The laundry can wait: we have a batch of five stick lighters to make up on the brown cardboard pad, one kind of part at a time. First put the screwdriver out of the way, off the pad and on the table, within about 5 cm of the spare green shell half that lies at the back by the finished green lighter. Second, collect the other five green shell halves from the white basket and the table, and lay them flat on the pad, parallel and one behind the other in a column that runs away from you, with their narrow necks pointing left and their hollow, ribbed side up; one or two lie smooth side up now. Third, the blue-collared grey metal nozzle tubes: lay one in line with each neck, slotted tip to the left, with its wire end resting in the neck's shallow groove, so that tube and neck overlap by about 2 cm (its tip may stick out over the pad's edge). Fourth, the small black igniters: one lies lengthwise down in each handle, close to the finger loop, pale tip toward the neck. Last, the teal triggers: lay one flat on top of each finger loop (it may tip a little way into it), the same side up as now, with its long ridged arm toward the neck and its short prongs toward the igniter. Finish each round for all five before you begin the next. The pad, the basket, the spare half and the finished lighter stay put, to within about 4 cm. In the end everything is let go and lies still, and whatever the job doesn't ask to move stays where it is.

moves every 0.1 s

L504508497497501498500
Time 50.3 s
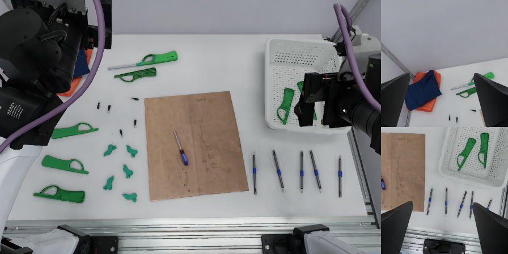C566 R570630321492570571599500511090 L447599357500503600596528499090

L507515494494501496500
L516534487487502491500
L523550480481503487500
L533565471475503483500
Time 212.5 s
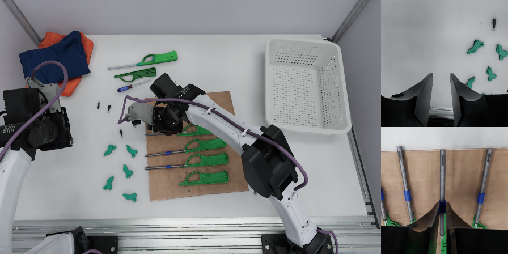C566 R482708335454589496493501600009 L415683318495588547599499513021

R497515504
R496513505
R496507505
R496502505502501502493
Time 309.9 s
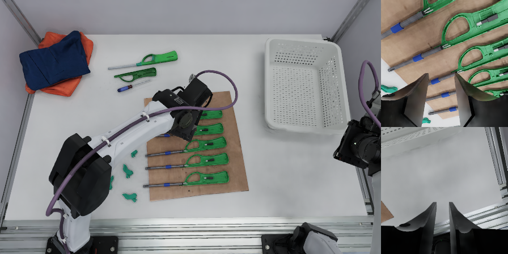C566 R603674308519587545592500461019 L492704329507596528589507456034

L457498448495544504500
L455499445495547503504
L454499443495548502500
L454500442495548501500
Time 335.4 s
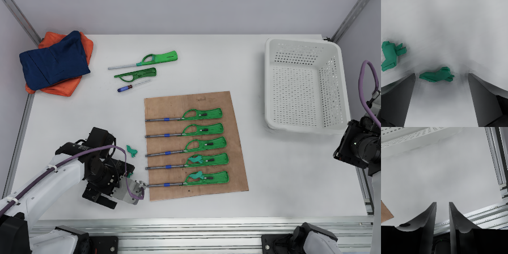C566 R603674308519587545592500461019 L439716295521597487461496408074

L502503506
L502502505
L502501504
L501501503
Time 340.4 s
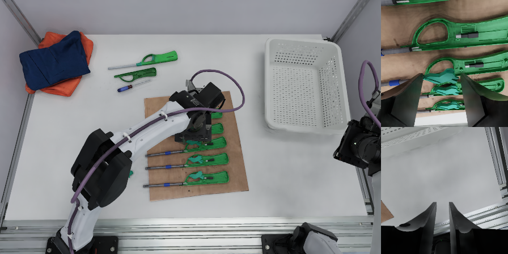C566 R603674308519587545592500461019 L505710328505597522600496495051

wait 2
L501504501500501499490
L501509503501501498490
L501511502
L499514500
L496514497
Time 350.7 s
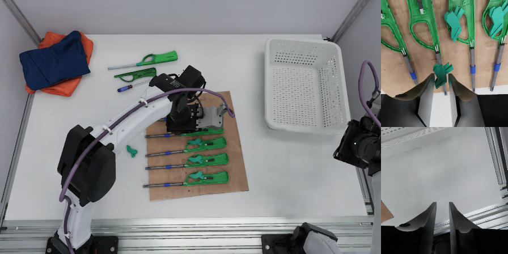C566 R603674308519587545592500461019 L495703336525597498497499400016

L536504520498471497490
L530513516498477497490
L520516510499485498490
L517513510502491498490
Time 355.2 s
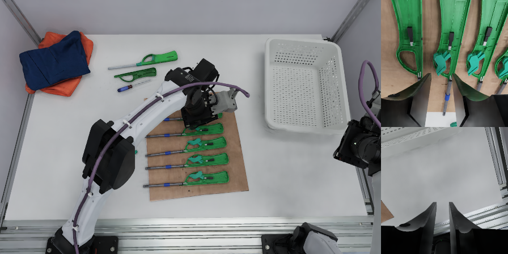C566 R603674308519587545592500461019 L504707343529596501515496401026

L467488485500514503500
L451486480501521502500
L445480481503527500500
L440479480504531497508
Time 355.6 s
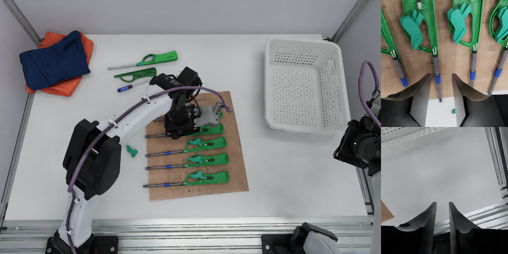C566 R603674308519587545592500461019 L488709334523597491498491400027

L440480482504533495508
L440485480504533494510
L440489479503532493505
L444492478502529492500
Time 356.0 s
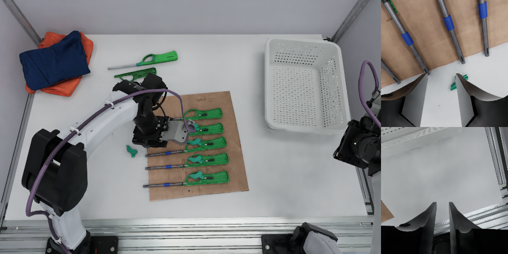C566 R603674308519587545592500461019 L468707327524596485471492405037

L449492480502526492500
L461497485502521492500
L470503487501518493500
L485507492500513495500
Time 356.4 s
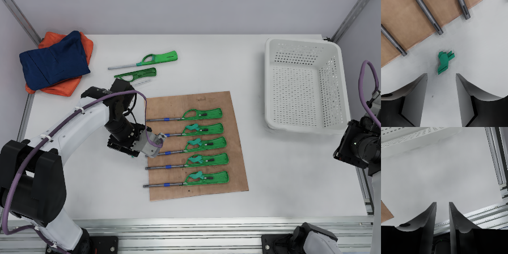C566 R603674308519587545592500461019 L455707324528594483456496410037

L496509497500509497500
L503504500501506498500
L504502498500503498500
L502502494498502499500
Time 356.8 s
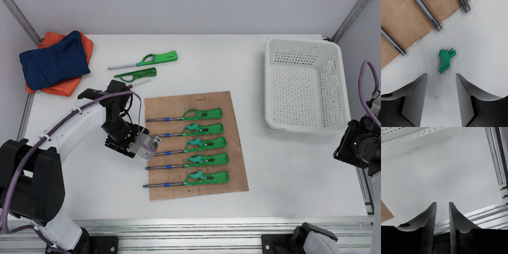C566 R603674308519587545592500461019 L454709325529594483450500413037

L501501493497501500500
L500501493496501500500
L500500493496501500500
L500500493496500501500
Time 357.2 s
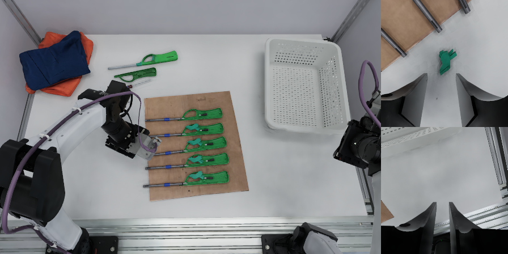C566 R603674308519587545592500461019 L454709325530594483449500414037

L500500493497500501500
L499501495497500501500
L500500496
L500501497
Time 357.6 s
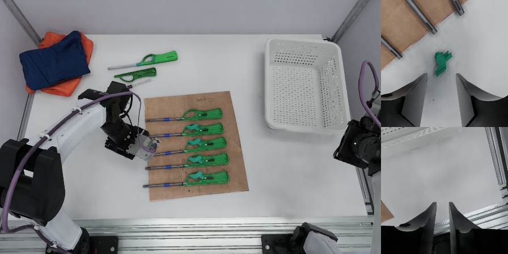C566 R603674308519587545592500461019 L454710323529594480449498414037

L501500499
hold
L501499502
L501499502
L501499502
L501499502
L501499502
L501499503
L501499503
L500499502
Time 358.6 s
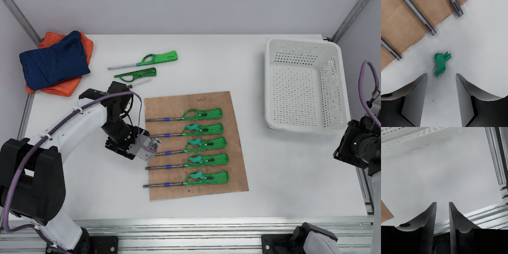C566 R603674308519587545592500461019 L454710323529594480449497414037

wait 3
L501509500500501500500
L502518499500502500500
L502521499
L501521497
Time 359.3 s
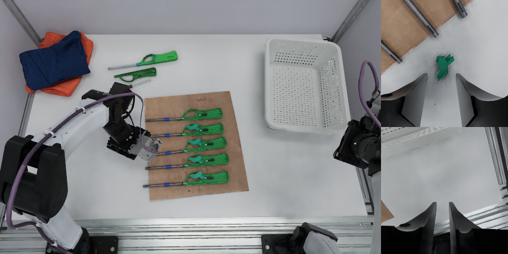C566 R603674308519587545592500461019 L454713323529593480449497414037

L500516497
L499512498
L499510497
L499510496
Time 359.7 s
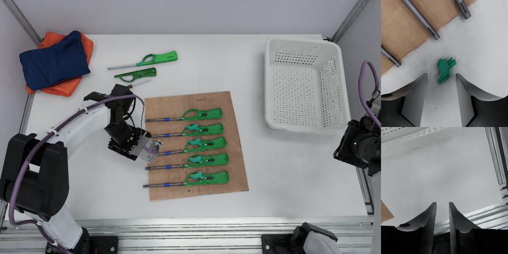C566 R603674308519587545592500461019 L455714324529594480449498414037

L498509495
L498508495
L498507495
L498507494
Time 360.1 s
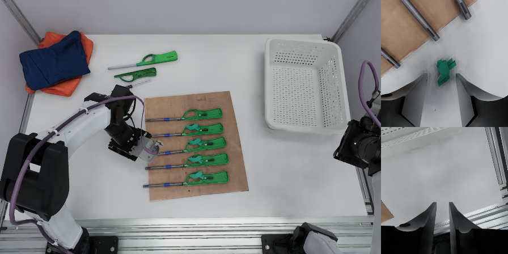C566 R603674308519587545592500461019 L455715324529594480449498414037

L498506495
L499504498
hold
hold
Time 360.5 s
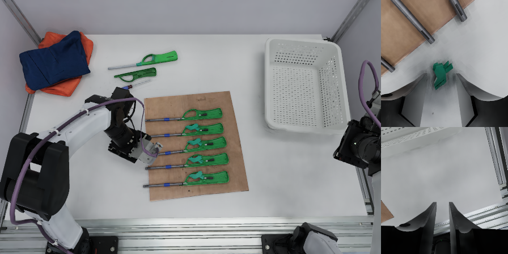C566 R603674308519587545592500461019 L454717323529593480448497415037

hold
hold
hold
L500500499500500500471
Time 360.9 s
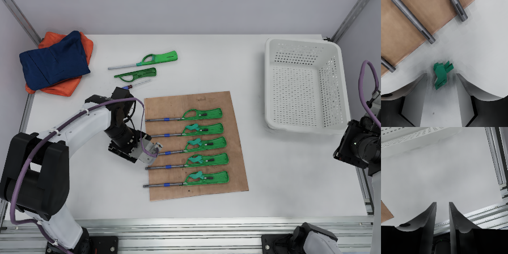C566 R603674308519587545592500461019 L454717323529593480448498415033

L500500499500500500471
L500500499500500500480
L500499499500500500493
L500499500500500500493
L500499500500500500493
L500492500
L500484500
L510470506500497501490
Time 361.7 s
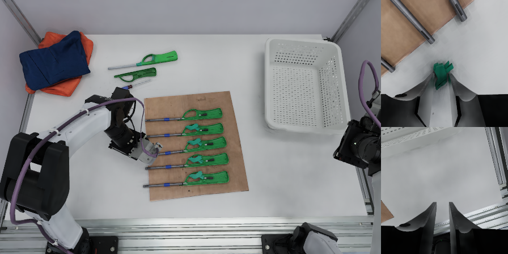C566 R603674308519587545592500461019 L454716322529593479448497415016

L520457512501494502490
L539454527503487502490
L550461533502480503490
L555476534499472503490
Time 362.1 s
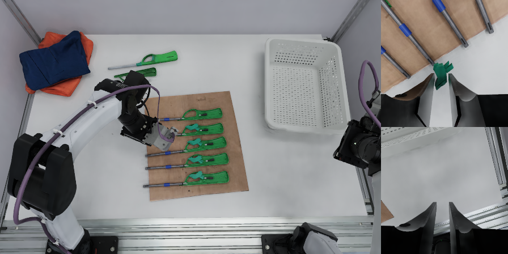C566 R603674308519587545592500461019 L468704332531594486453502412016

L555488534497467503490
L553492534497464502490
L552490537498462501490
L549490538498462499490
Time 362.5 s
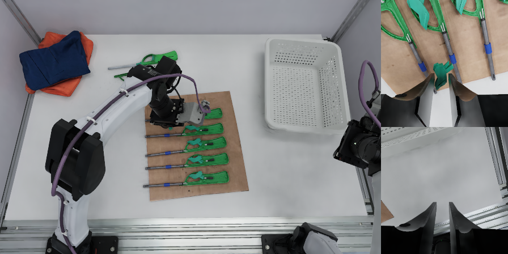C566 R603674308519587545592500461019 L486703343534594492479499402016

L546491536498463498490
L539496531498467498490
L534499527498471498490
L526506523498476499490
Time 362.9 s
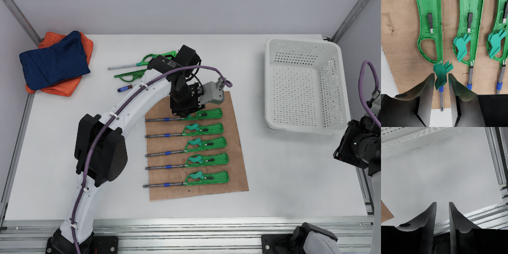C566 R603674308519587545592500461019 L499705352538593499505497400016

L521511520499480499490
L512512516500486500490
L507511513502490500490
L506501514504493499490
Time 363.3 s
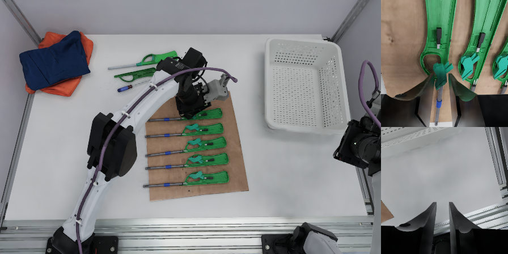C566 R603674308519587545592500461019 L502711353537593498515492402016

L506494515506495498490
L505493514506496498490
L505493513506496499490
L504494512505496499490
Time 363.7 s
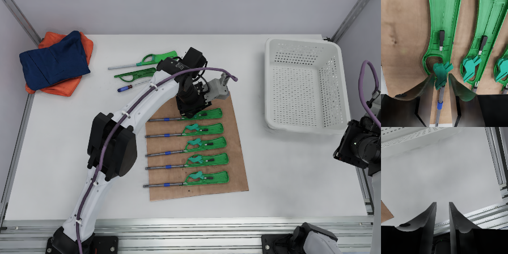C566 R603674308519587545592500461019 L503711354537593500517493402016

L503494512505497499490
L503494511505497499490
L503494509504498499490
L503494507503499499490
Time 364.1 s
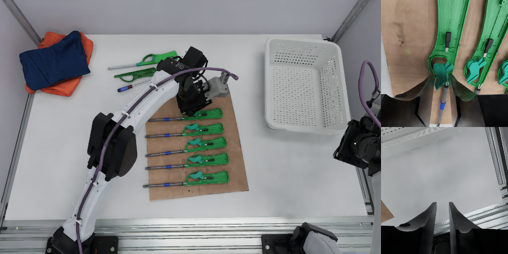C566 R603674308519587545592500461019 L503711356537593503519495402016

L502495504
L501498502
L499502499
L499503498
L499503498
L499502498
L499502498
L499502498
L499502498
L499501498
L499501499
L499501499
hold
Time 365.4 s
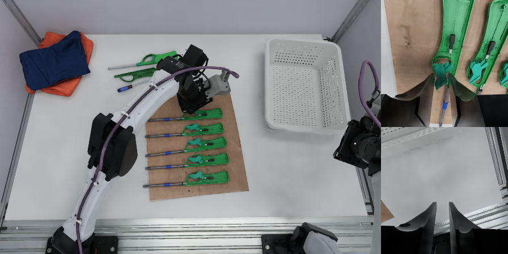C566 R603674308519587545592500461019 L504710357538592505520497402016

hold
hold
hold
hold
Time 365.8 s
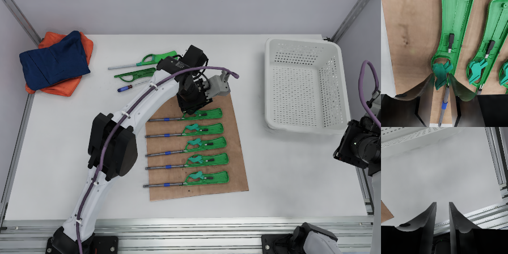C566 R603674308519587545592500461019 L504710357538593504520497402016

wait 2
L501503502500502498490
L500507503500504496490
L500510503500504496490
L500512503500504497490
L500512502500502497490
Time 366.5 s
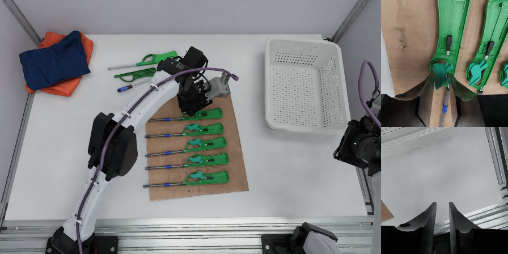C566 R603674308519587545592500461019 L504711356539592503517496401016

L500510503
L499510502
L499506502
L499503503
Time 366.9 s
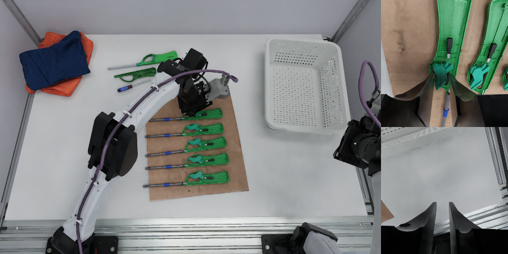C566 R603674308519587545592500461019 L504713357539592503516496401016

L499503502
L499502502
L498502501
L498501501500501499514
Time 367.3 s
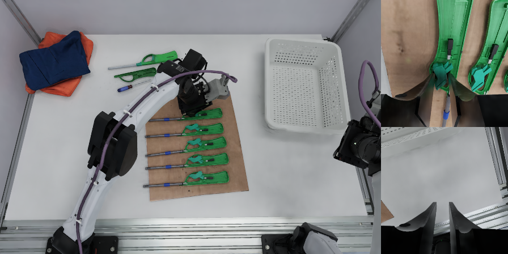C566 R603674308519587545592500461019 L504714357540592503516496401016

L499499501500501499511
L499499501501500500509
L500498501
L500498500
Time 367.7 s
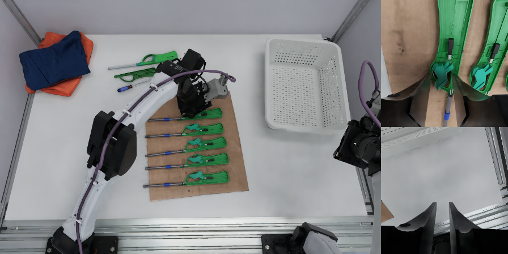C566 R603674308519587545592500461019 L504715357541591502516496401027

L500497500
L500495500
L500493500
L500488500
L500483500
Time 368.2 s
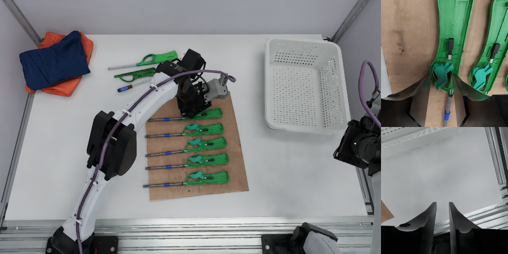C566 R603674308519587545592500461019 L504715357541591502516496401027

L500477500
L500470500
L501466501
L500467500
